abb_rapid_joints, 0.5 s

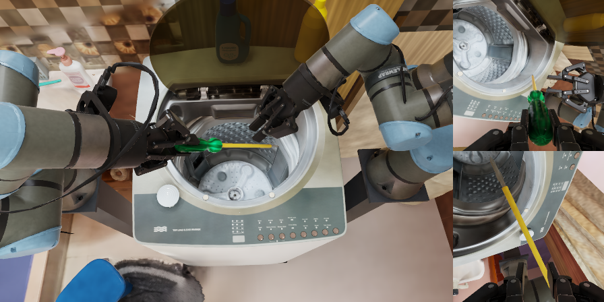R joints 3 -65 -149 -11 105 -172, 40 -61 216, -32 65 -69, -94 -15 29, 32. L joints -173 -51 -137 -40 101 -110, -34 80 314, 29 -63 -72, 41 -59 69, 27. Camera -274 5 824, 40 1 -92, -3 -100 -2
T_ROB_R: MoveAbsJ [2.8,-65.2,-149.1,-10.7,105.4,-172.2], vmax, fine, tool0;
T_ROB_R: g_MoveTo 31.6;
T_ROB_L: MoveAbsJ [-172.9,-51.2,-136.7,-39.9,100.7,-110.3], vmax, fine, tool0;
T_ROB_L: g_MoveTo 27.1;

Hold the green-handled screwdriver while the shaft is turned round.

T_ROB_R: MoveAbsJ [0.2,-61.8,-145.0,-19.6,107.5,-140.7], vmax, fine, tool0;
T_ROB_R: g_MoveTo 32.1;
T_ROB_L: g_MoveTo 0.0;
